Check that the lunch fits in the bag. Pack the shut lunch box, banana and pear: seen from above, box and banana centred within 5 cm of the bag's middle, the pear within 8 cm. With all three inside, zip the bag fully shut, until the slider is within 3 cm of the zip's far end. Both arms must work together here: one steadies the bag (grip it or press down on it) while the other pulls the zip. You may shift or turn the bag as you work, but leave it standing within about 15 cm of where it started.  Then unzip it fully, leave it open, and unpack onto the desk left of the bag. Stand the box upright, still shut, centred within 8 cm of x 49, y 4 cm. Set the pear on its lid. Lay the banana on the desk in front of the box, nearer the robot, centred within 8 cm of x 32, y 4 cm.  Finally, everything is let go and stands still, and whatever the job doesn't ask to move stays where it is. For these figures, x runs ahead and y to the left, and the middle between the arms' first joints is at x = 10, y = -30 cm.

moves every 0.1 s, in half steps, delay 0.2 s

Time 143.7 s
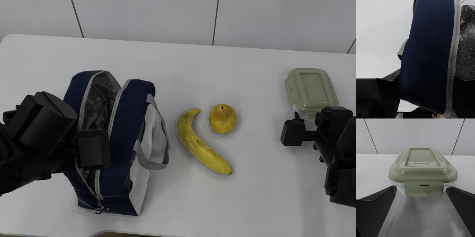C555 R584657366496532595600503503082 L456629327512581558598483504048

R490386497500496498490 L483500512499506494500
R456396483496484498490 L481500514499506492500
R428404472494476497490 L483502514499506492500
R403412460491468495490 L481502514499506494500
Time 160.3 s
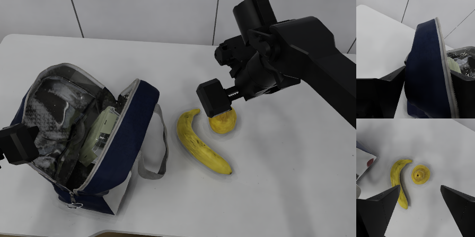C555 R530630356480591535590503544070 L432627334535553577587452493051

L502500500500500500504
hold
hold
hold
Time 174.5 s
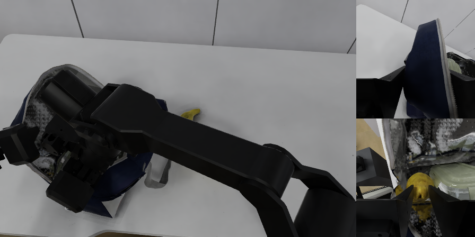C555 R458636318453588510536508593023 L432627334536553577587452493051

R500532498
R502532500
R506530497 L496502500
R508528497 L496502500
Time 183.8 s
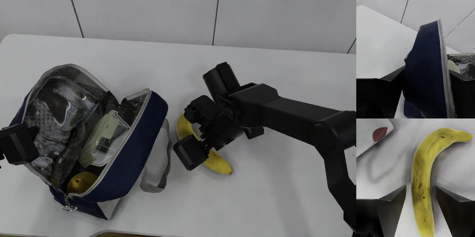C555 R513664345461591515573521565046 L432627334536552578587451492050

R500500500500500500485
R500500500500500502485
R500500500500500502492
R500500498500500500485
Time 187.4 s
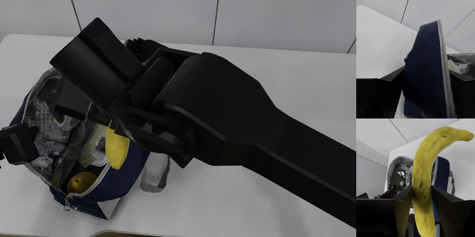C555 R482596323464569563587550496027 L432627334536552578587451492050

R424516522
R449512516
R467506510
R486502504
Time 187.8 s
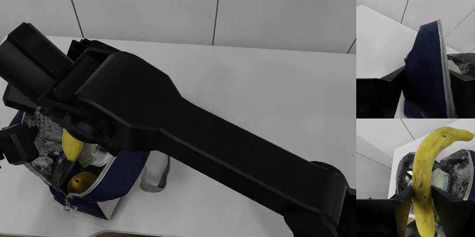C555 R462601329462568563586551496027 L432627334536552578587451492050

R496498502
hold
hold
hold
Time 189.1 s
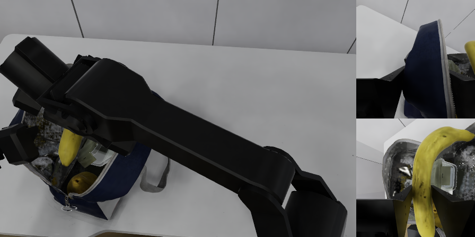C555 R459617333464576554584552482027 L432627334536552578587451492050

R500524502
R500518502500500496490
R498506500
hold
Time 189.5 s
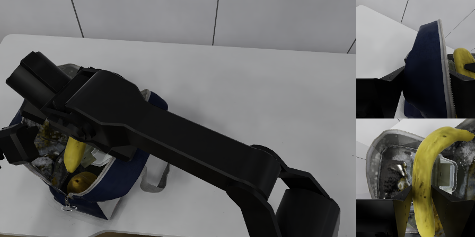C555 R458624334467578552585549481027 L432627334536552578587451492050

hold
hold
R500504500
R500506500
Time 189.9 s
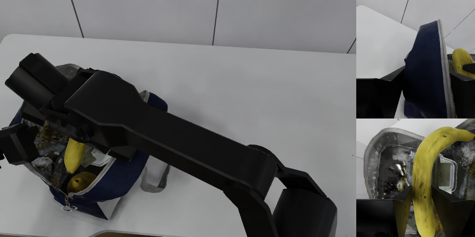C555 R458624334467579552586548481027 L432627334536552578587451492050

R500508500
R500508500
R500508500
R500510500
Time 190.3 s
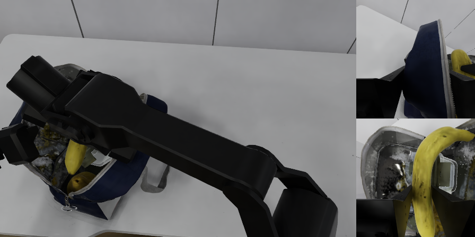C555 R458625334467579552586548481027 L432627334536552578587451492050

R500510500
R500500500
R500500500
hold
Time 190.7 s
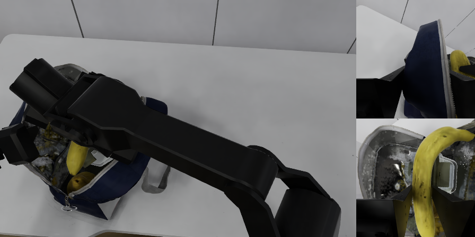C555 R459626334467579553586548481027 L432627334536552578587452492050

hold
hold
hold
R500500500500500500516
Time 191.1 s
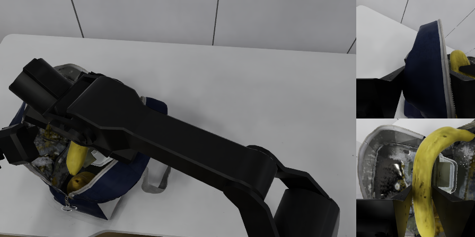C555 R459626334468579552586548481027 L432627334536552578587452492050

R500500498500500500516
R500500500500500500511
R500498500
R502494498
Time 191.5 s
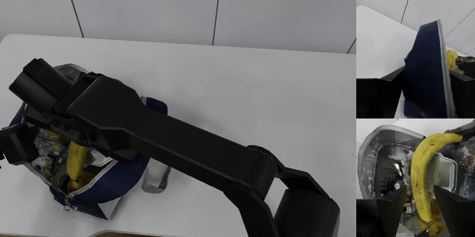C555 R459626334467579553586548482043 L432627334536552578587452492050

R504488496
R505478491
R507470487
R512456483
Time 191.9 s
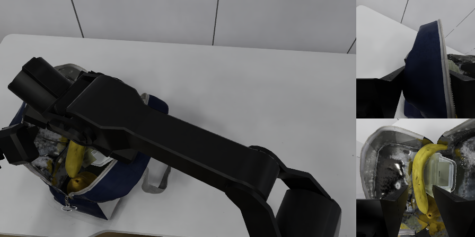C555 R459625333467579552586548482041 L432627334536552578587452492050

R515442476
R525428469
R532418462
R558436463
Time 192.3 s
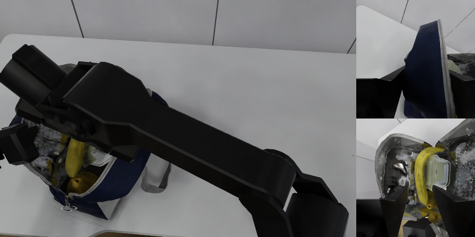C555 R461615330467579552586548482041 L432627334536552578587452492050

R583458469
R598480473
R602484475
R588490476
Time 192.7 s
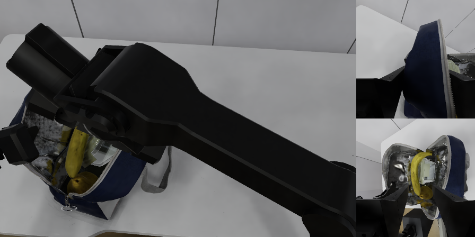C555 R474604323467579553586548481041 L432627334536552578587452492050

R570492482
R547494487
R531496491
R514498496
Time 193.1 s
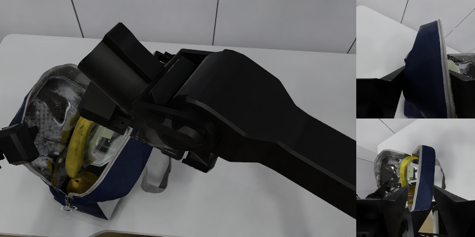C555 R490601319467578553585549481041 L432627334536552578587452492050

R504500500
hold
hold
hold
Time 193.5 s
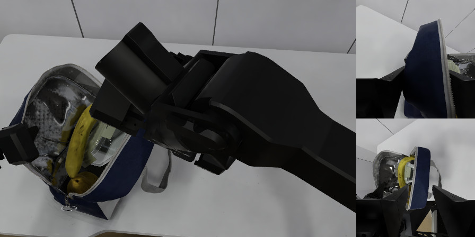C555 R493601318467578553585549481041 L432627334536552578587452492050

R506504495508490499509 L500500500500500500515
R511510491516480498509 L500500500500500500515
R516520482528466497500 L500500500498500500510
R522522477536458496500 L500496500
R523526473540454494500 L508496497490504503500
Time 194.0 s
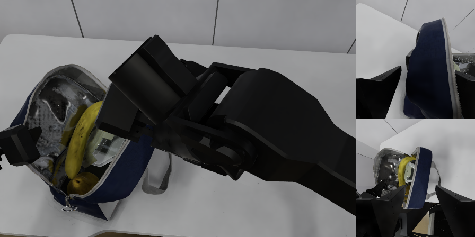C555 R494602317462575555587549493051 L433628334536553577587451493066

R521526474540452496500 L513498492479506506500
R515530476540454496500 L517496490473508509500
R512532479542456495500 L519498488471508511500
R502538482544458493500 L519496490475508513500
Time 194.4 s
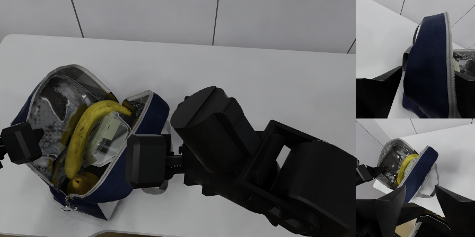C555 R499607312446561557584543533050 L435628332537562570588453495064

R496542484546460493500 L519496490479506514500
R487546487546462495500 L517498492486504518500
R481546490546466497500 L517498492492502519500
R483540494540472496500 L517496494498500522500
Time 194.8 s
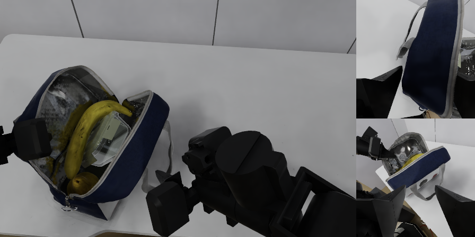C555 R499614308432549555572528563050 L438629330535575557591459498064

R485534494534478496500 L518496496505500526500
R489522495522484498500 L518496496509500527500
R494516497514490498500 L516494498511500527500
R498506498506496499500 L514494498508500521500
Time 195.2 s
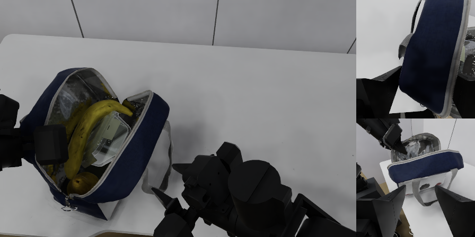C555 R495622306421536550555505583050 L443630328521581555597477497064

L512494499508500517500
L508496499505500511500
L506494499505500508500
L502494502
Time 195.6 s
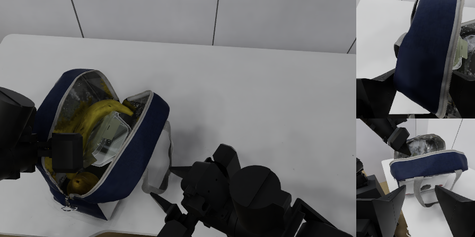C555 R495624306420534549552501585050 L445630327511581558599490495064

L500496502
L500496502
hold
hold
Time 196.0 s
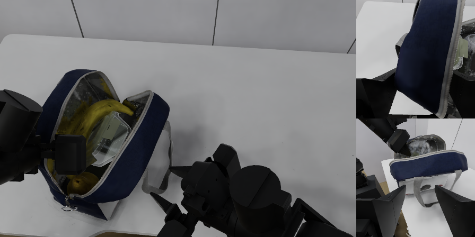C555 R495624306420534549552501585050 L446630327507580560600494495064

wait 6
R490504505 L499492494
R481506510 L498482484498502498500
R468508518 L497468472496502498500
R460512521 L496460464496504496500
R458514523 L498456460496504496500
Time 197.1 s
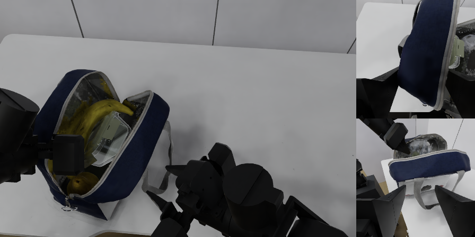C555 R492625307420534549552501585050 L446627325508580559600493495064

R458514523 L496458462496504496500
R466512520 L498458462496504496500
R471510515 L496458462496504496500
R479506510 L496464468496504496500
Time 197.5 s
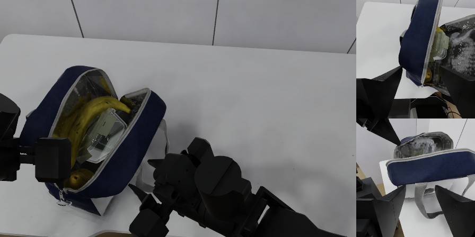C555 R484628311420534549552501585050 L445618318512582557599491493064

R487504508 L497472474
R494502503 L498482482
L499488488498500498500
R498496500500502500460 L498494496
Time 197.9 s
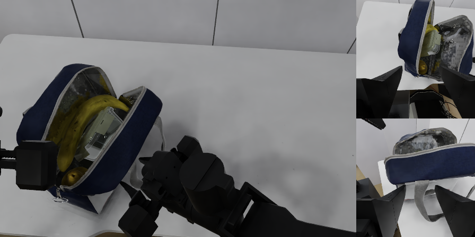C555 R481630313420534549552501585050 L445612312514583555599489491064

R500498502500502500460
R500498502500500500464
R500500500500500500482
R500498500500500500483
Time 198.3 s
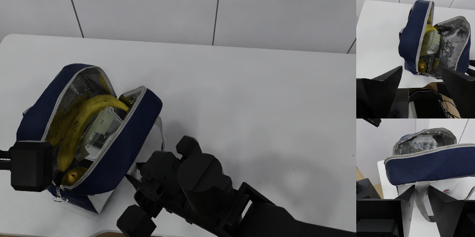C555 R480629313420535549553501585018 L444610311515583554599488492064

R500500500500500500483
hold
hold
hold
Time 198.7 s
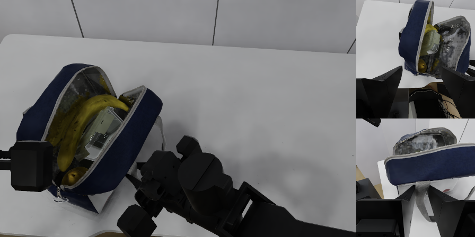C555 R480630313420535549553501585017 L444610311515583554599488491064

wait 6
R502506498 L511502505497504506487
R506510497 L519502510493508513487
R508514499 L534506520488512521500
R508518497 L541508528485514528500
R506514497 L538516532483514532500
R504510498 L530522535483514530500
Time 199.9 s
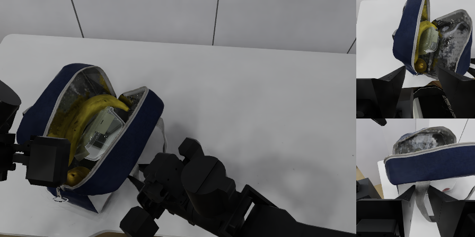C555 R481631313420534549553502585017 L449612314509587548599497486051

R502506500 L522526532485512526500
L515524529488510521500
L508518519493508513500
L504512514495506509500
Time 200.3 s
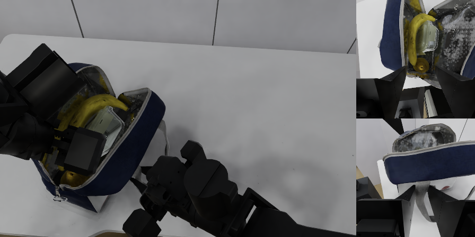C555 R482632312420534549553502585017 L455617320495592538596515476050

L501506506
hold
hold
hold
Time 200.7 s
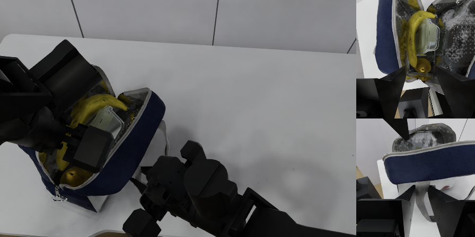C555 R482632312420534549553502585017 L456619322492593535594519472050

L494506503500498500495
L487514506500498502495
L475526509
L467532512500500504500
L465534514
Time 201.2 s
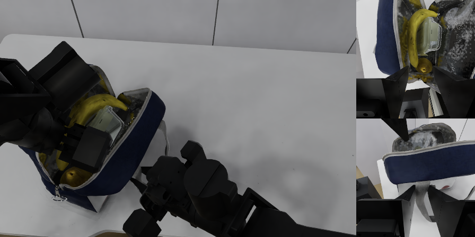C555 R482632312420534549553502585017 L454621323491593535594519473043

L465536512498498504500
L475538511
L485540510
L497540508
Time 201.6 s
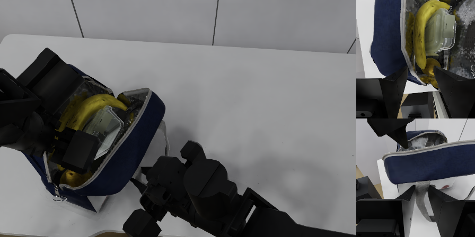C555 R482633312420534549553502585017 L447628325489593535594521474044

L501538508
L503532508
L503528506
R498496500 L502526500
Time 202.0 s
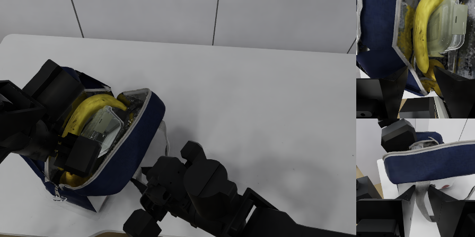C555 R482633312420535549553502585017 L447635327489593536594521475044

R496492500 L500522498
R496488500 L500516496
R496488500 L499512494
R496488500 L497512494
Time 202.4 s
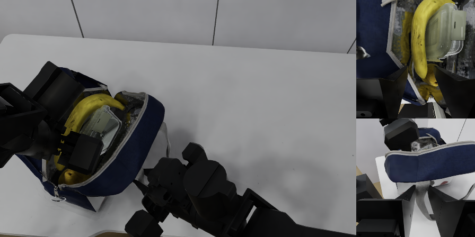C555 R483635313421537550554501584017 L447636329490592538595520476044

R496490500 L499512494
R496490500 L499512494
R496488500 L497512494
R496488500 L497512494
R496490500 L499512494
R496488500 L499512494
R496488500 L499512494
R496488500 L499510492
R498496500 L498502496
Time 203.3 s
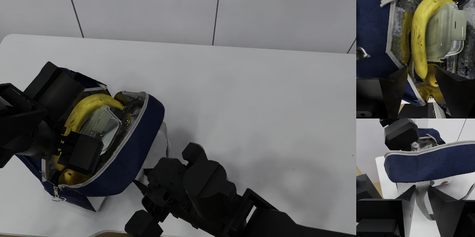C555 R483634312421536549553501585017 L447637329489592537595521475044

hold
R498496500
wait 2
R502496502 L498502500494498505500
L498500500489498507500
R500496502 L500498502483498508500
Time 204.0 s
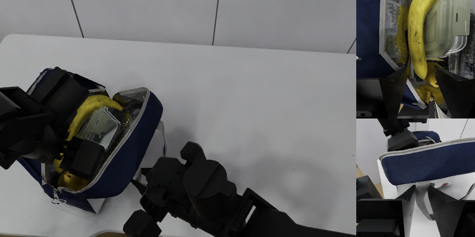C555 R482633312420535549553502585017 L447639328488593534594522474044

L500496502477498511500
L500496502479500510500
L500496504485500508500
L500496504490500505500
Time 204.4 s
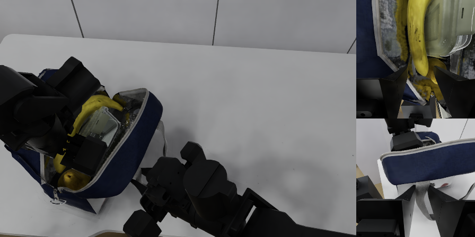C555 R482633312420535549553502585017 L447639327481596522593525472044

L502498504494498503500
hold
hold
hold
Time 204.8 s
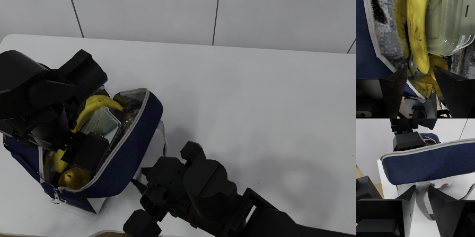C555 R482633312420535549553502585017 L447639327477596515592526471044

hold
L500502502
L500506502
L500506502
L498506500
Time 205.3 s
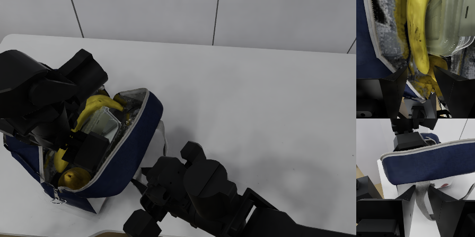C555 R482633312420535549553502585017 L447639328477596515592526471044

L498508502
L498510502
L498510502
L500508500
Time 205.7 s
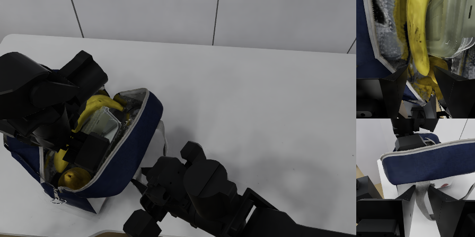C555 R482633312420535549553502585017 L447640328478596515592526471044

L500508500
L498508500
L498508502500502498500
L498510502
